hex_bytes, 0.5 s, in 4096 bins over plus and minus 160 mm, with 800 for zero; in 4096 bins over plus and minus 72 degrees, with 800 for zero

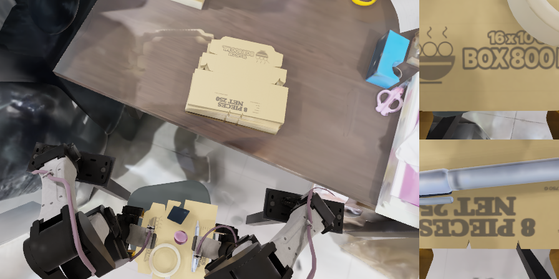R 81 1050 -48, -35 94 5, 18 2 98, 94. L -156 1039 -1, 34 94 -7, -18 -1 -98, 94. Camera 867, 6 96 28, 100 -6 0

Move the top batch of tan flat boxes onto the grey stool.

68E8F3A658057E47E000066470CA478037F5812000
